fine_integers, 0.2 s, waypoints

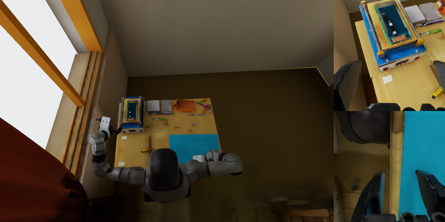R 83 -221 43, -13 33 -94, 99 1 -14, 36. L 297 279 250, 71 -30 -63, -36 -93 4, 81. Camera -141 3 1169, 49 -3 -87, -6 -100 0
8295,-22124,4342,-19955,-19655,-1973,3612,29714,27881,24971,26343,-4664,12375,8140

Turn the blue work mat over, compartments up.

8731,-21550,4542,-20555,-18814,-2626,3618,29714,27886,24976,26345,-4663,12378,8140
